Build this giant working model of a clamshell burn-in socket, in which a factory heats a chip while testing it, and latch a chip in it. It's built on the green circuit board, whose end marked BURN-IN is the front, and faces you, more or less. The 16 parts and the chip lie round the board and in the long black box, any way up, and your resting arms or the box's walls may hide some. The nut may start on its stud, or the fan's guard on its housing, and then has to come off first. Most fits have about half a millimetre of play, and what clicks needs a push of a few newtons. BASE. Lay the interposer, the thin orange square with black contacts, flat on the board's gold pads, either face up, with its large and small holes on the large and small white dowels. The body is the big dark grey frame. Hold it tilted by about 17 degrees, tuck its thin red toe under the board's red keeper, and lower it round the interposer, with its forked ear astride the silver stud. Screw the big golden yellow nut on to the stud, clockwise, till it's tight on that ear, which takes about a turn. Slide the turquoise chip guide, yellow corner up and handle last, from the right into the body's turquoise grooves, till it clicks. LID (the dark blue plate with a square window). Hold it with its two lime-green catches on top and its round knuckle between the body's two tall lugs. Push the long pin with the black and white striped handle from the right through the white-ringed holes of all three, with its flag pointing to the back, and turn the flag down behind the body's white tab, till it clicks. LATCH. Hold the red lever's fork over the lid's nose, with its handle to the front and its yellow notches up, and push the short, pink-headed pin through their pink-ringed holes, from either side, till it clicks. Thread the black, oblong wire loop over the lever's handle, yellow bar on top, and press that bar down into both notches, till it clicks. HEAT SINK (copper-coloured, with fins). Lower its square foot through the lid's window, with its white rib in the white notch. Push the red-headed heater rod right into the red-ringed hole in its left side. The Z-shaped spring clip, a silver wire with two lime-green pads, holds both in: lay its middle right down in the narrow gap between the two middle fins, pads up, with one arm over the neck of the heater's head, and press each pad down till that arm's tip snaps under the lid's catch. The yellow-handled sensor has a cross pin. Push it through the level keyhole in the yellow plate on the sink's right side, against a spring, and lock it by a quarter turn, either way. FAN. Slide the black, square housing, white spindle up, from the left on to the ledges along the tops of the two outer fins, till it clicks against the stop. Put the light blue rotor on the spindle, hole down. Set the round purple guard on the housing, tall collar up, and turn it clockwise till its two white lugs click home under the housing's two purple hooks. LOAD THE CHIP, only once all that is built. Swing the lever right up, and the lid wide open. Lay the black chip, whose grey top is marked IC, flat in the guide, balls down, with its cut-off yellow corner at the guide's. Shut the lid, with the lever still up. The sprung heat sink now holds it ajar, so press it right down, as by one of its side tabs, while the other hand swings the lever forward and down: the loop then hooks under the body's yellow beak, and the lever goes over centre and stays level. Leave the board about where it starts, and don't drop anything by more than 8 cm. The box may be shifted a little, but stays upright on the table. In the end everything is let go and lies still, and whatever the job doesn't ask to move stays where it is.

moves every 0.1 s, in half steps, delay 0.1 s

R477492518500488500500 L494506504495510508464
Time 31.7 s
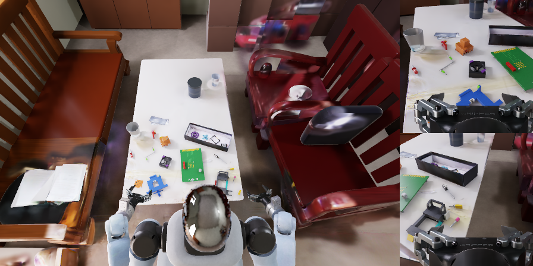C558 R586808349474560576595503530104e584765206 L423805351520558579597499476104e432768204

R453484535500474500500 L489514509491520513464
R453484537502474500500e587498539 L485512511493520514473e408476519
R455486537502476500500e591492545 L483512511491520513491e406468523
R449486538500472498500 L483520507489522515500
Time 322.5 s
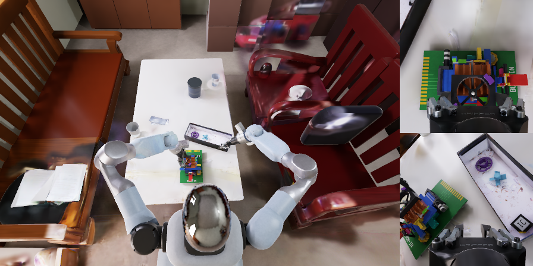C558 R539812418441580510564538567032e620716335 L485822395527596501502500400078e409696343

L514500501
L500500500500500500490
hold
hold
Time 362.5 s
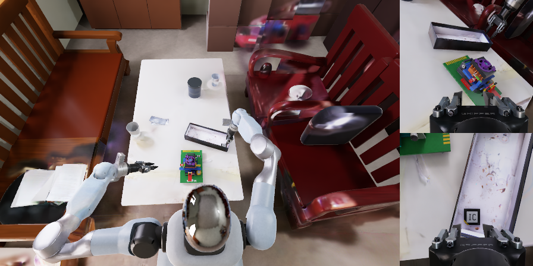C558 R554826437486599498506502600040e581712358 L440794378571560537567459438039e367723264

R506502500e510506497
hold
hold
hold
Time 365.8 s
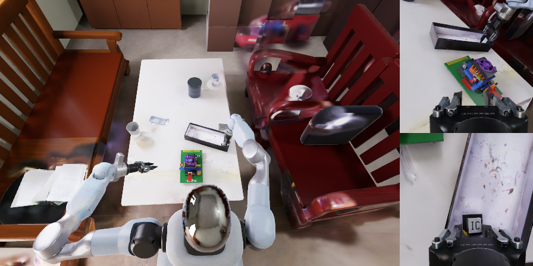C558 R551842438490599498506503600034e574727359 L439794378571559538567459438039e367724263

R498502498
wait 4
R500502498500500500514
R500502498500500500507
R500502498500500500505
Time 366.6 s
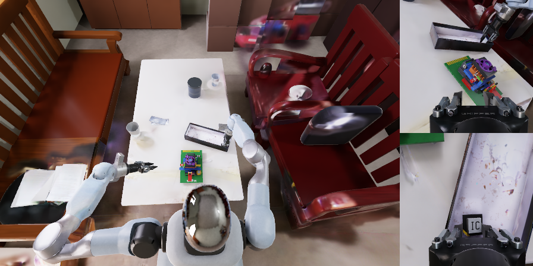C558 R551842438490599498506503600038e574727359 L439794378571559538567459438039e367724263

hold
hold
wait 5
R506468500
R512436501
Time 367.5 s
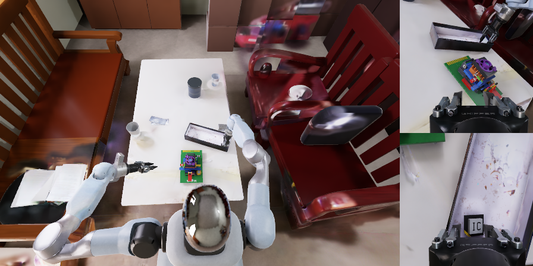C558 R551842437490599498505503600041e575725359 L439794378571559538567459438039e367724263

R516416505
R518416505
R510452501
R504480504e512496497
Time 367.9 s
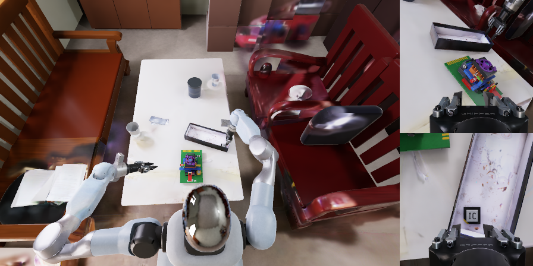C558 R554828437490599498506503600041e580716358 L439794378571559538567459438039e367724263

Re506506498
R496496502
R498496504
R498494504
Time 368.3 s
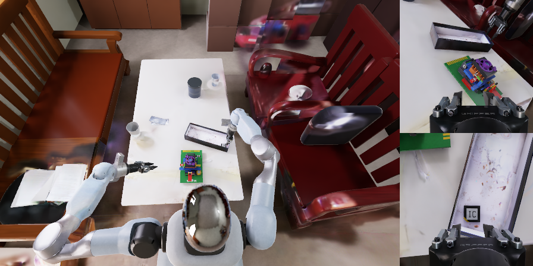C558 R554827437490599497505503600041e582716358 L439794378571559538567459438039e367724263

R502496504
R500496504
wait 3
R494522502500500502500
R488542501502500504500
R484550495500500506500
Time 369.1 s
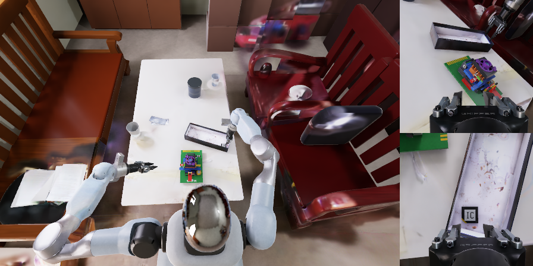C558 R554829438489599499506502600041e581717358 L439794378571559538567459438039e367724263

R486540495
R490532499500500504500
R490526499
R492522497
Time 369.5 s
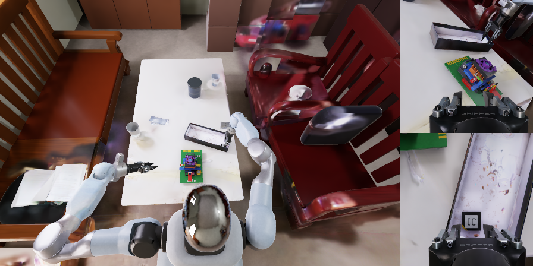C558 R552836438487599498506502600041e579723358 L439794378571559538567459438039e367724263

R490516497500498502500e502518498
R494514498e504518496
R494514498
R498514498
